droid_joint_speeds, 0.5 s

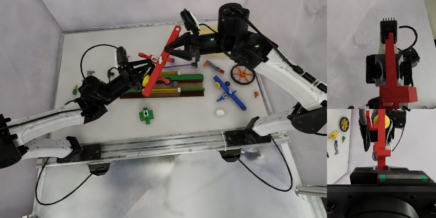R joints 44 80 87 -22 -39 65, 219 -41 432, 10 97 -20, -25 22 94, 14. L joints -61 74 46 44 4 -82, 195 23 397, 40 -87 28, -26 18 95, 42. Camera -145 5 885, 36 -2 -93, -9 -100 -2

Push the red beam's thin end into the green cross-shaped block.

[0.00, 0.00, 0.00, 0.00, 0.00, 0.00, 1.00, 0.00, 0.06, 0.07, -0.01, 0.00, 0.00, 0.55]
